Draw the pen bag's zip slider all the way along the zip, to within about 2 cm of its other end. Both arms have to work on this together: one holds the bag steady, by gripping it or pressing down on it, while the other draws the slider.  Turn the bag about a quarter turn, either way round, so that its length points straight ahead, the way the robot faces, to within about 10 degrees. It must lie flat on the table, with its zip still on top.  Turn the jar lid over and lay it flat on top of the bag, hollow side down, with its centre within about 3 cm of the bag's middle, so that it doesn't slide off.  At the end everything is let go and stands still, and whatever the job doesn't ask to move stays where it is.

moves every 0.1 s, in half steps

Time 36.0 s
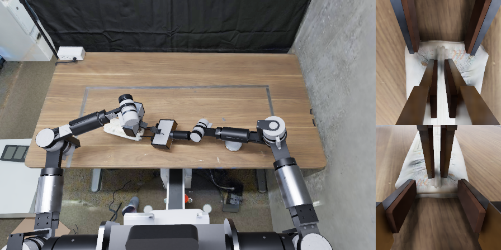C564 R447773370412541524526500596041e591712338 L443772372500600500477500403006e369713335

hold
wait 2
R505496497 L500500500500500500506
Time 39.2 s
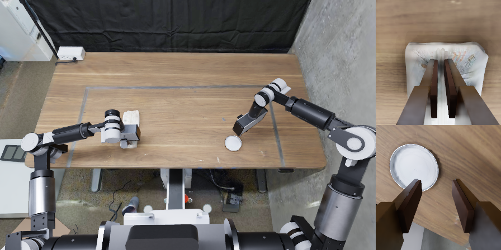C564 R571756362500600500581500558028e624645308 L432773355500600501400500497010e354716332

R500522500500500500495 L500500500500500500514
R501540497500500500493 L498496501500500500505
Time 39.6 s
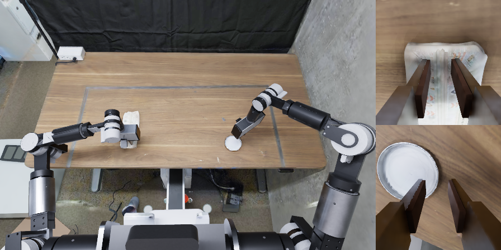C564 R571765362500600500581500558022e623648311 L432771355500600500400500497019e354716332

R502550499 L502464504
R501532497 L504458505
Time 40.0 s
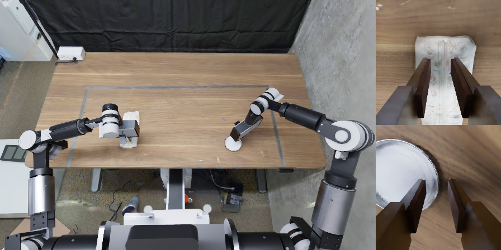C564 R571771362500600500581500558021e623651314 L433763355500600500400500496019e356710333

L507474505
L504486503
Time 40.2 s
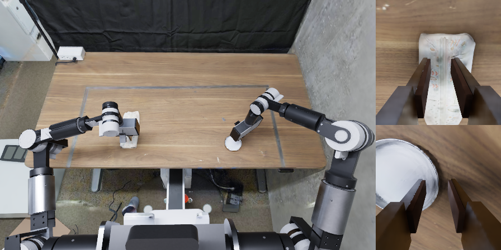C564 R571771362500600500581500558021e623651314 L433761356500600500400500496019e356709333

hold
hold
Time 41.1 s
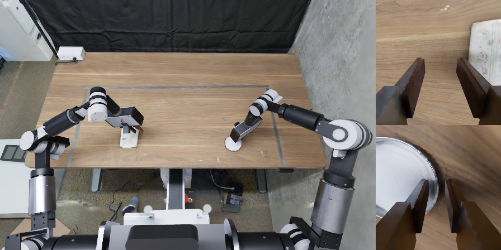C564 R571774362500600500581500559016e623652315 L450746361538592492408539510031e355713333

R499510498500500500493 L591426527489520441505
R499506498498500501495 L590424525488522439500
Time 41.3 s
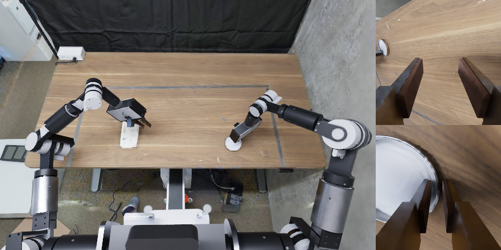C564 R571775362500600500581500559010e622653315 L461738364557580484421560515034e358717333

R500504500498502501495 L578434522491518446500
R500502500500500500495 L567446518493514454500
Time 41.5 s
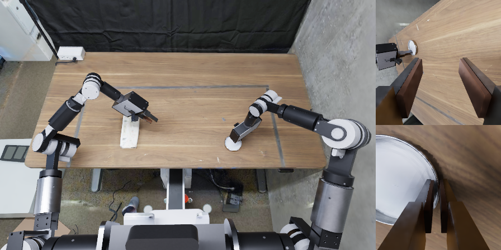C564 R571775362500600499581501558004e623653316 L469730366571567478436574518035e362721334

R500500500500500500495 L546464513494510470500
L529478508497506484500
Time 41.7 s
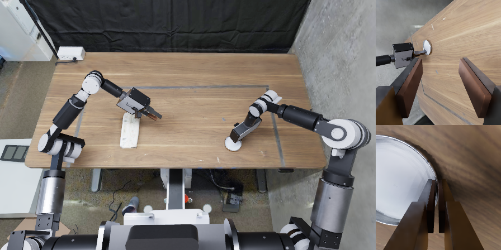C564 R571775362500600499581501558003e623653316 L473728367576560475443580518035e365723334

L514488502498504492500
hold
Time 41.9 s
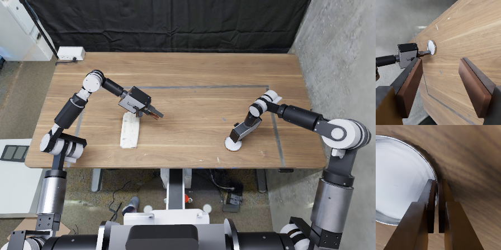C564 R571775362500600499581501558003e623653316 L474726368577557473446582519035e366723335

hold
R500500500500500500506
R500492500
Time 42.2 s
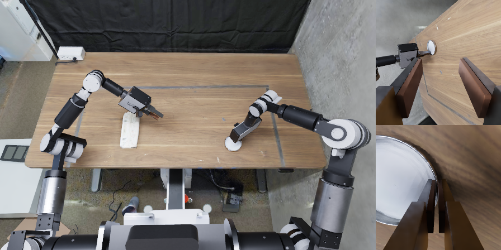C564 R571775362500600499581501558003e623653315 L474726368577557473446582519035e366723335

R500484500
R490472503501500502500
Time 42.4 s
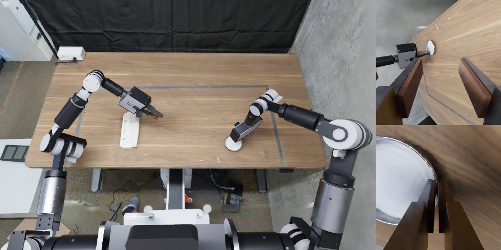C564 R571773362500600499581501558003e623652315 L474726368577557473446582519035e366723335

R481462503502500504500
R458454505504500509500
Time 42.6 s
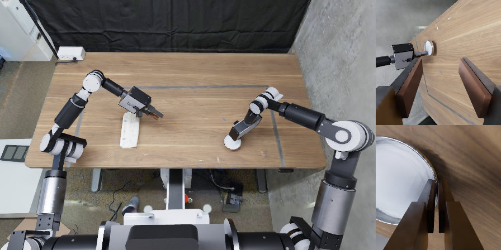C564 R569770362499600500581501558003e623651314 L474726368577557473446582519035e366723335

R438450506507500514500
R414454507508500521500
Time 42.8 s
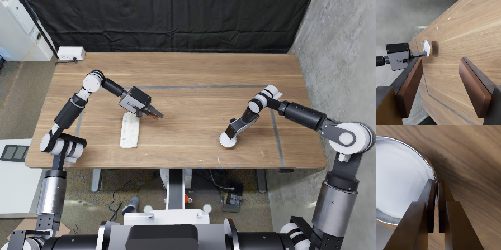C564 R560763363490599503581506558003e622649312 L474726368577557473446582519035e366723335

R395458509508500525500
R388460508509500527500 L503502501
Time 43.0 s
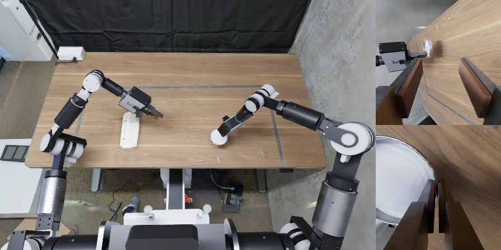C564 R547758364480598507580512559003e621649312 L475726368577557473446582519035e366723335

R382462509509500527500
R381462507509500527500 L507506496
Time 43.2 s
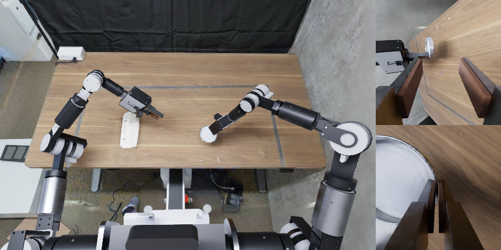C564 R534754366470595510578519559003e619650313 L475726367577557473446582519035e367723335

R381464507509500527500 L515512495
R385466507509500527500 L522518491
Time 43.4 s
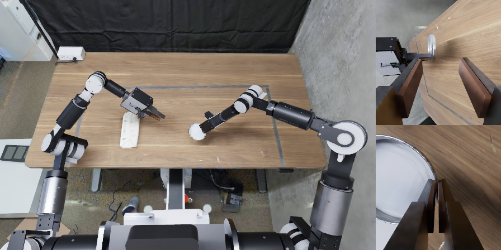C564 R521750367460590514576525560003e616650315 L477728367577557473446582519035e367724335

R387466506511500526500 L526520489
R407472506508500521500 L528522489500500500495
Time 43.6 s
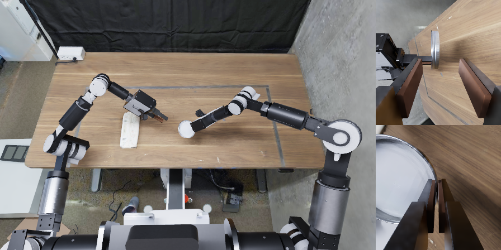C564 R509746368451586517574530561003e613651316 L480730366577557473446582519034e369726335

R428478502503498516500 L529522490500500500495
R450486502503500512500 L522518491500500500495
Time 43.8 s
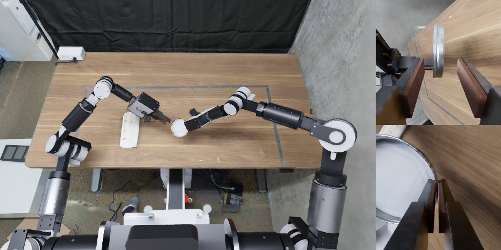C564 R503744368447583518572532562003e612652317 L482732365578557473446582519031e370727335

R470492502504500507500 L519514493
R487496500e499510507 L513510496
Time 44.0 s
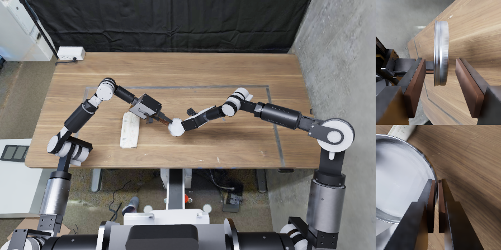C564 R499743368445581519571534562003e611653318 L485734364578557473446582519029e371728334

L509508496
L504504498
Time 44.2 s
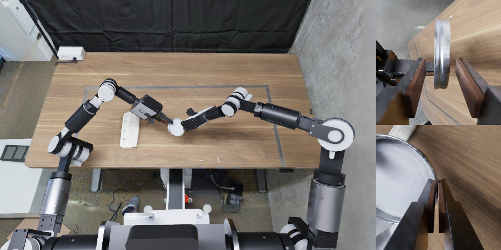C564 R499743368444581519571534562003e611654318 L486734364578557473446582519028e371729334

hold
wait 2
L502502499498500501495
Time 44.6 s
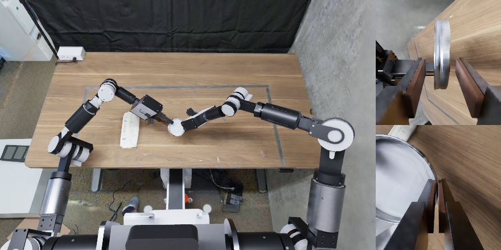C564 R499743368444581519571534562003e611654318 L486734364577557473446582519027e371729334

L504502498498500501495
L502500499500498500492
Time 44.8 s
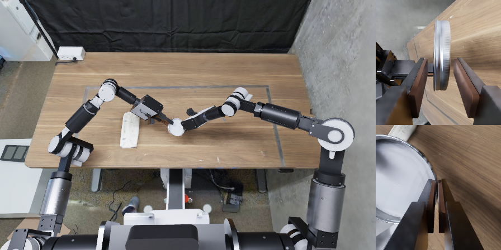C564 R499743368444581519571534562003e611654318 L486734364577557473446582519023e372729334

L500500500500500500492
L500502500500500500492
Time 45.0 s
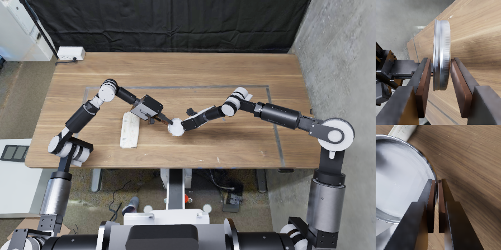C564 R499743368444581519571534562003e611654318 L486735364578557473446582519017e372729334

L502500499500500500492
L500500500500500500493
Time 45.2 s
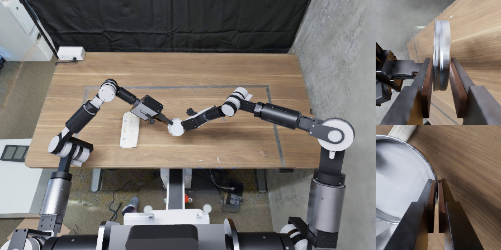C564 R499743368444581519571534562003e611654318 L486735364577557473446582519014e372729334

L500500500500500500494
L500500500500500500495
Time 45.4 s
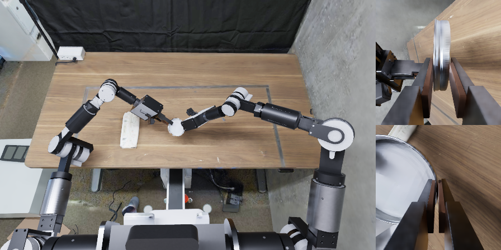C564 R499743368444581519571534562003e611654318 L486735364578557473446582519013e372729334

L500500500500500500495
L500500500500500500506
R500500500500500500520
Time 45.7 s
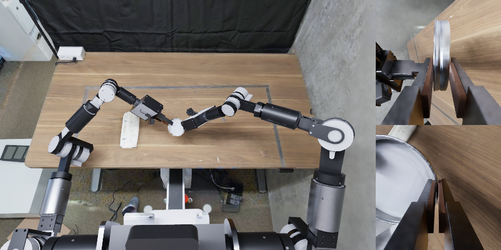C564 R499743368444581519571534562009e611654318 L486735364578557473446582519013e372729334

R500500500500500500520
R500500500500500500506
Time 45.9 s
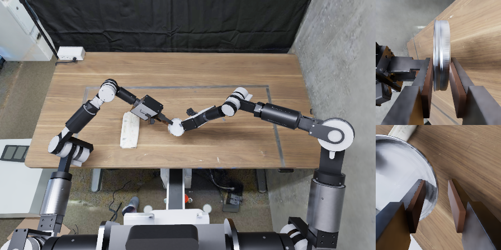C564 R499743368444581519571534562022e611654318 L486735364578557473446582519014e372729334

hold
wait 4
R505490497
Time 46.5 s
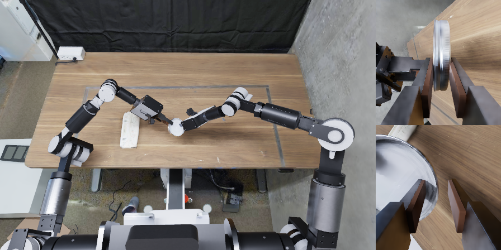C564 R499743368444581519571534562022e611653318 L486735364578557473446582519014e372729334

R511482495
R526472494 L496502500495496503500
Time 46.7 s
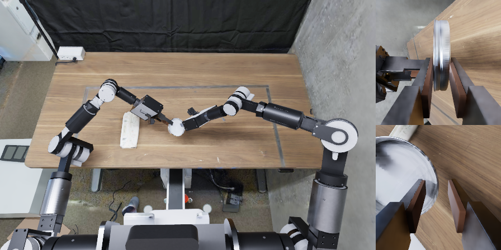C564 R501740367444581519571534562022e613652317 L486735364577557473446582518014e371729334

R539466492 L490502503488492503500
R556462492 L476504505473480509500
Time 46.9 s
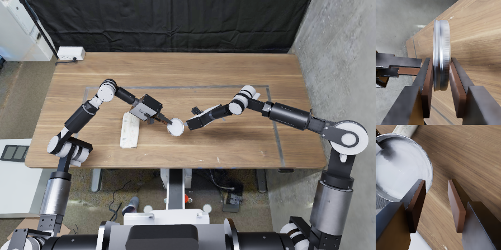C564 R506737366445581519571534562022e618651314 L484735364578557473443582509014e370729334

R573460491 L463508507457470512500
R590460492 L450510511444460517500
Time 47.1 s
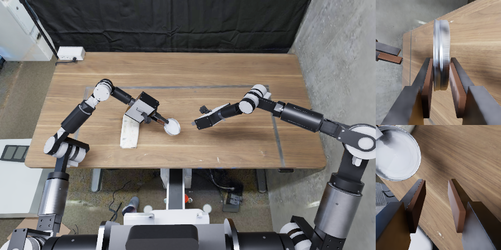C564 R515732365445581519571534562022e627649310 L480736365578556473439578484013e366729334

R601464493 L440512514434452519500
R591470495 L438514515430450521500
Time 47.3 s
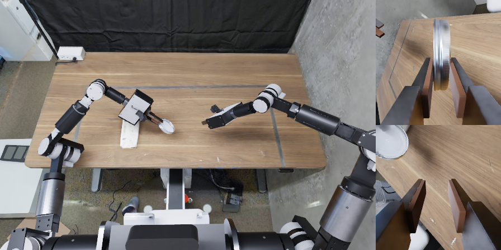C564 R526729364445581519571534562022e636649306 L473737366579555473439564453013e360730332

R576474496 L438514515428448522500
R552482497 L436514516430448521500
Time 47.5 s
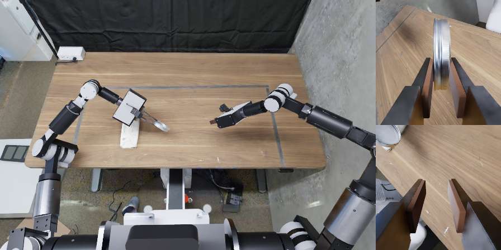C564 R533727364444581519571534562022e642649302 L466738368580554474448541425013e354730331

R533490499 L436514516430450521500
R515496499 L436518516429450519500
